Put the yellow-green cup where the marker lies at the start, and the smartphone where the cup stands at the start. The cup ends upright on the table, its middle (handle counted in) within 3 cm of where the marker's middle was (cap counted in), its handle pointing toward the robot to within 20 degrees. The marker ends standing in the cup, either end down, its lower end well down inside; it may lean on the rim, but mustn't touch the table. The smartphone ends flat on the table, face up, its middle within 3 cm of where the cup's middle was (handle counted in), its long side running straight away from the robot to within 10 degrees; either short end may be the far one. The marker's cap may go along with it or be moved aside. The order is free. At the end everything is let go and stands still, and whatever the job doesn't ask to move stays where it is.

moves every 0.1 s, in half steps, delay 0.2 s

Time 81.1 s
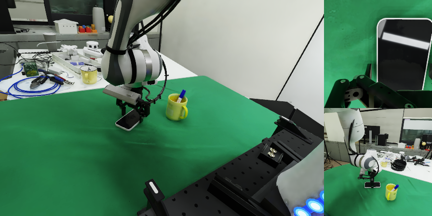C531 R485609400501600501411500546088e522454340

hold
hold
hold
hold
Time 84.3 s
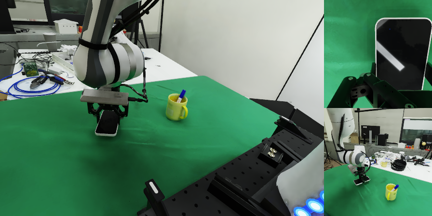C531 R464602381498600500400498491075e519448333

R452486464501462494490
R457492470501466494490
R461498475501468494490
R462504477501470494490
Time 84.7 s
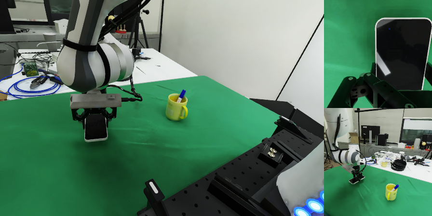C531 R455601373497600500406497467075e517448330

R468506483501476494490
R474514488500482493490
R480520494500486493490
R482522497501488494490
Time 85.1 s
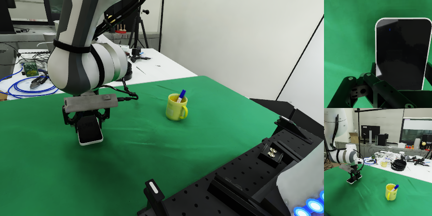C531 R451601368497600500411497455075e516449328

R483522499501490494490
R483520499501490494490
R481518500500490496490
R481518500501490497490
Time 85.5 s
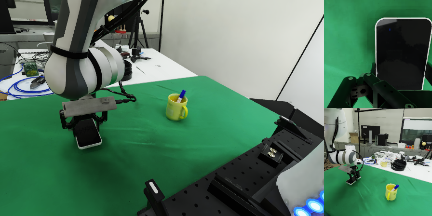C531 R449604367497600500413498450075e515451328

R484512501502494496490
R488508503501496494490
R489504505
R490502506
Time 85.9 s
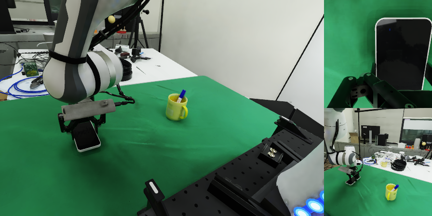C531 R448606366497600500415497447075e514453328

R490502506
R492502505
R493502504
R496502505
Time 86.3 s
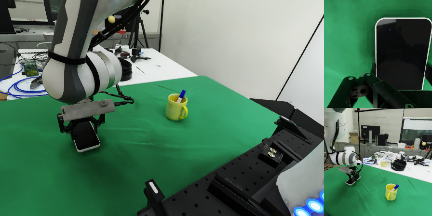C531 R448606366498600500416498446075e514454328

R499502503
R502502503
R502500503
R504500502
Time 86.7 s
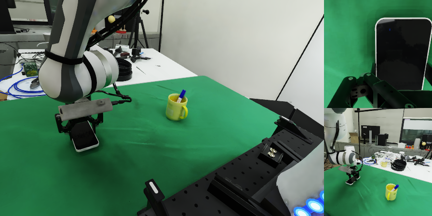C531 R446606366499600499416499445075e513455328

hold
hold
hold
hold
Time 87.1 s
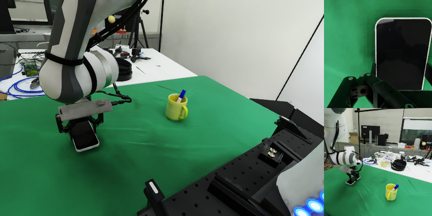C531 R447607367500600500416500446075e513455328

R502506499
R502512499
R502516499
R500516500
R497514502
R495512503
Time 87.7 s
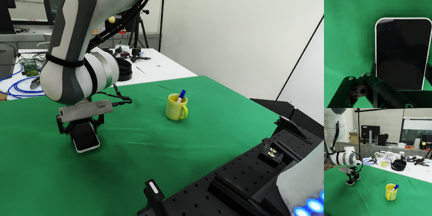C531 R448608366500600500416500446075e513456328

R493508504502500503514
R493506504502500503513
R495506503502500503513
R495506503501500502507
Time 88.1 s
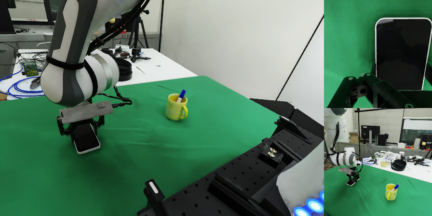C531 R448609366500600500416500446078e513457328

R496506500
R496508500
R497506502
R498506501
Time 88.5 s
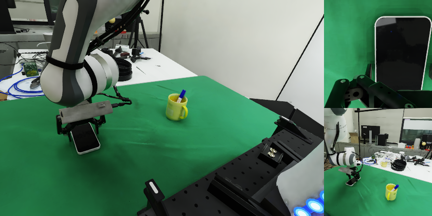C531 R447609366500600500416500446088e513457328

hold
hold
hold
R498486501
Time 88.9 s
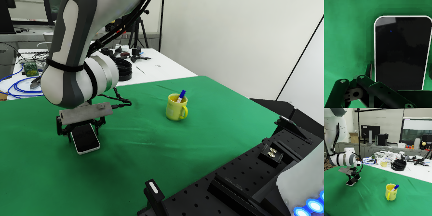C531 R447610367500600500416500446088e513458328

R500472500
R500438500
R503406498
R508368495
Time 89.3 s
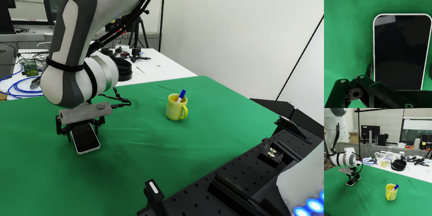C531 R446609367499600501416500446088e513457328

R520342487
R532344483497500495500
R538356478496500493500
R543400475496500493500
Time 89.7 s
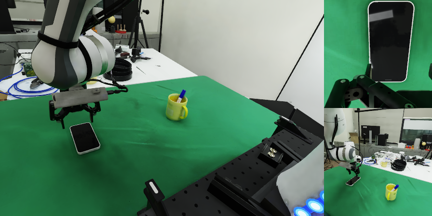C531 R442595369496600502416498446088e515449327

R543442475496500493500
R542472476494500494500
R538488478494500494500
R533490481494500494500
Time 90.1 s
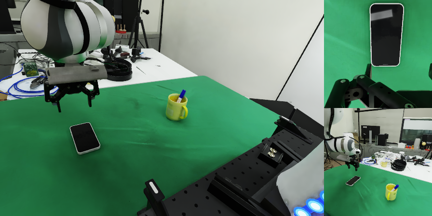C531 R442581369496600502416498446088e519438324

R528488485495500496500
R523484488
R515484490
R508488495
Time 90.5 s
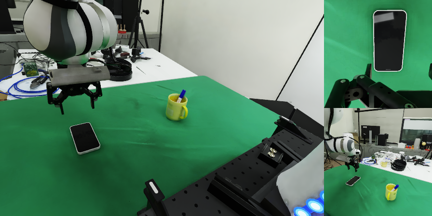C531 R445581368498600501416499446088e520436324

R502494496
R498500497
R495504496
R493506497
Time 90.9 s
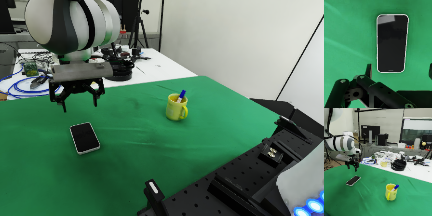C531 R448579367499600501415500447088e521434323

R494506499
R496506500
R497506502
R497506502
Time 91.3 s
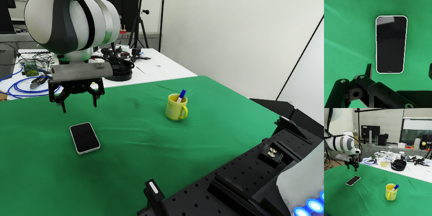C531 R447579366499600500415499447088e522434323

R497506502
R497506502
R497504502
R495504503
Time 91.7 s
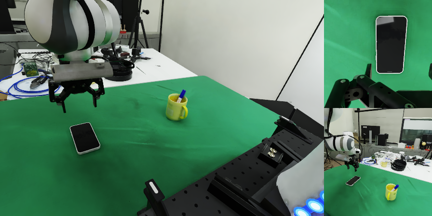C531 R447579366499600500416499446088e522434324

R495502503
R493502504
R493500504
R493500504
R495500503
R497502502
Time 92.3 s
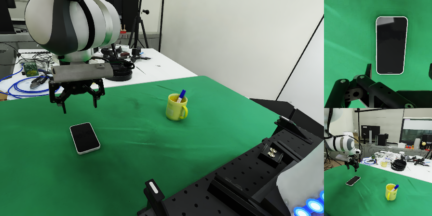C531 R448579366499600500416499446088e521434324

hold
hold
hold
hold
